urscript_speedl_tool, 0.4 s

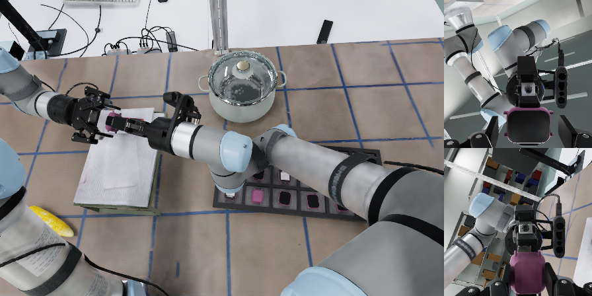R -274 489 291, -93 15 34, 26 92 31, 38. L -288 492 295, 93 -15 -34, 27 -38 89, 65. Camera 813, -5 91 41, 100 5 0

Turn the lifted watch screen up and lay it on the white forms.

speedl(in_tool([0.000, 0.000, 0.000, 0.00, 0.00, 0.00]), a=5) # right
rq_move(201) # right
speedl(in_tool([0.001, 0.000, 0.000, 0.00, 0.00, 0.00]), a=5) # left
rq_move(200) # left
